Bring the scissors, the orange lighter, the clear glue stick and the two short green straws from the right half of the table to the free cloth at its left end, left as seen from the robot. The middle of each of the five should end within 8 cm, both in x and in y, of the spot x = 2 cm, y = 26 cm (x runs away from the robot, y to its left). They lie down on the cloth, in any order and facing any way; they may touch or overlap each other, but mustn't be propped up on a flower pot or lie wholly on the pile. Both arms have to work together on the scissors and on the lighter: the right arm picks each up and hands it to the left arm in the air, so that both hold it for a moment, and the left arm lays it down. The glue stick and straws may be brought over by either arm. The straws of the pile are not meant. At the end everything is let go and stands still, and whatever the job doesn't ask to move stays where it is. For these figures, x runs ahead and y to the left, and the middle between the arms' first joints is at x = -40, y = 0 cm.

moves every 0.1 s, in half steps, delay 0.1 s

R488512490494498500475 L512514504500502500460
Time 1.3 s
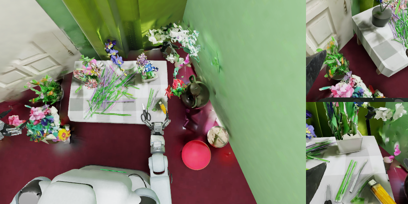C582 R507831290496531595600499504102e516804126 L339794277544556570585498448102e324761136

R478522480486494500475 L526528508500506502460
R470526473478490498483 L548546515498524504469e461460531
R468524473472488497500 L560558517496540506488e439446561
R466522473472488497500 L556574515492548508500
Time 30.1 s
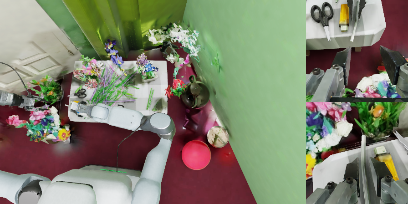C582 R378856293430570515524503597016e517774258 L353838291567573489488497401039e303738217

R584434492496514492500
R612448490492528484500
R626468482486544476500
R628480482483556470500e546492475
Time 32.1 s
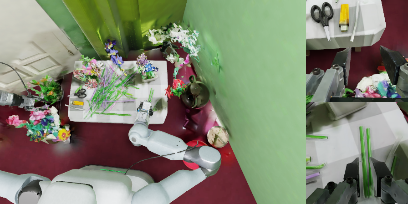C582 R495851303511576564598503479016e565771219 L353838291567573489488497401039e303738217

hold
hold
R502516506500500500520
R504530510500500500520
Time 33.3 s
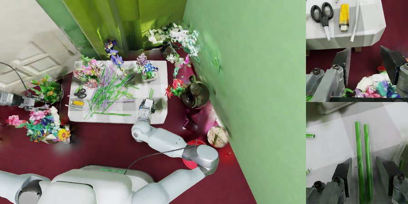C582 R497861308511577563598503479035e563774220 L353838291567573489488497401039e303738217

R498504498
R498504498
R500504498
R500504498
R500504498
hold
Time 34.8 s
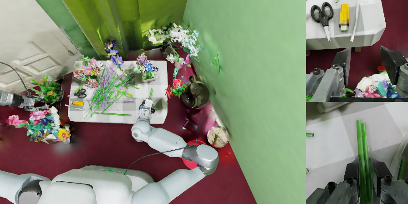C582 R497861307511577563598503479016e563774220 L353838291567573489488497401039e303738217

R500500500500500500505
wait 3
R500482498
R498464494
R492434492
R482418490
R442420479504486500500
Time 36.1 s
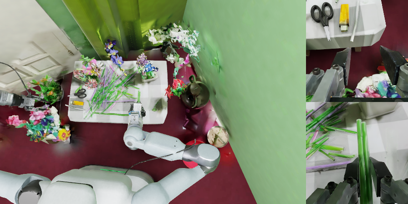C582 R477843299497576564600503502016e563770223 L353838291567573489488497401039e303738217

R375498452500446502500
R375498452500446500500
R377496456500444500500
R375496460500444500500
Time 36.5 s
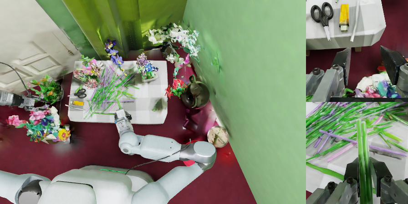C582 R450843289471576558591503542016e559773227 L353838291567573489488497401039e303738217

R381498468500446498500e461506547
R376502480502446498500e449498559
R376502496502448500500
R380506510502448498500
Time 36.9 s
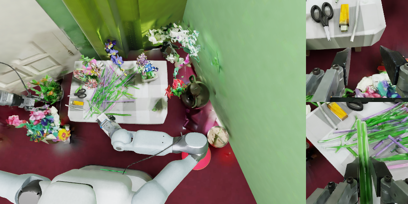C582 R422843280450576540566504575016e550772238 L353838291567573489488497401039e303738217

R382510522502448498500
R381512530502456498500e400452586
R383516536502464498500e389452582
R397532536502480498500
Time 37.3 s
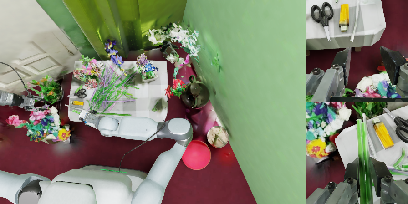C582 R395844281438576519534504594016e532768254 L353838291567573489488497401039e303738217

R413550536
R446560521
R474560514e458516507
R498550514e478504504
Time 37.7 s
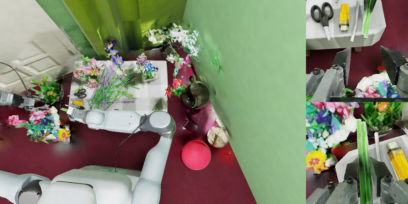C582 R378853285437576516529503596016e515769261 L353838291567573489488497401039e303738217

R502536506
R504524506
R502518502
R500508502
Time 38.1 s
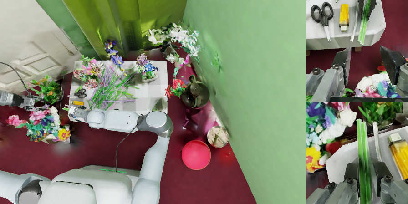C582 R378860287438576516529503596016e512770261 L353838291567573489488497401039e303738217

hold
hold
hold
hold
R500498500500500500514
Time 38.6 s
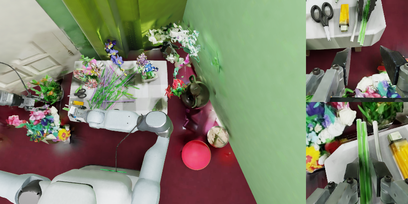C582 R378861287438576516529503596016e512771261 L353838291567573489488497401039e303738217

R500498500500500500511
R500496500500500500507
R500494500
R504484500
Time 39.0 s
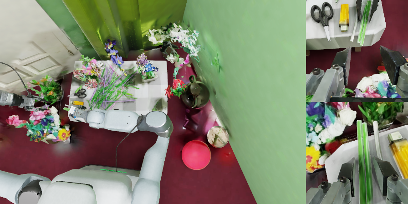C582 R378861286438576516529503596026e512770261 L353838291567573489488497401039e303738217

R508472502
R520454502
R528442499
R542434495
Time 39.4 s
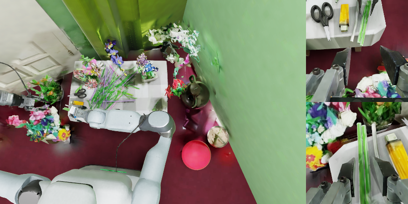C582 R381855286438577516529504596026e516767261 L353838291567573489488497401039e303738217

R552432491e556438497
R552442491e552436495
R548454489
R538470489
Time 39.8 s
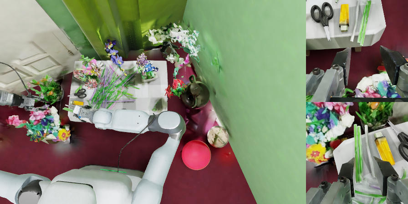C582 R391843285437576517530503595026e526757260 L353838291567573489488497401039e303738217

R528478493
R514488494e506468502
R504496498e498474506
hold
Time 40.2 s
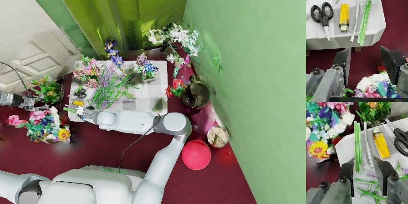C582 R396840284437576516529504595026e530752259 L353838291567573489488497401039e303738217

hold
hold
hold
hold
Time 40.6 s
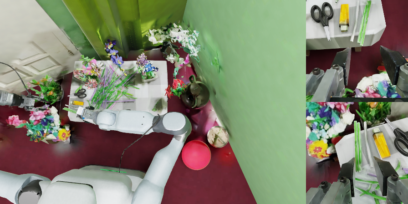C582 R396840283438576516529503596026e530751259 L353838291567573489488497401039e303738217

hold
hold
hold
hold
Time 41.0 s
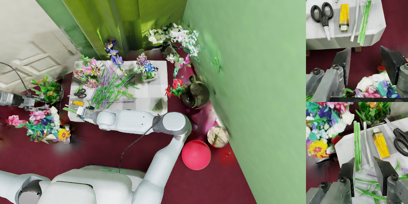C582 R396840284438576517529503596026e530751259 L353838291567573489488497401039e303738217

hold
hold
hold
hold
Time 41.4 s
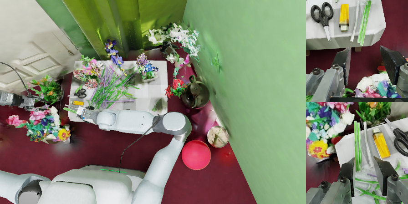C582 R396840284438576516529503596026e530751259 L353838291567573489488497401039e303738217

done
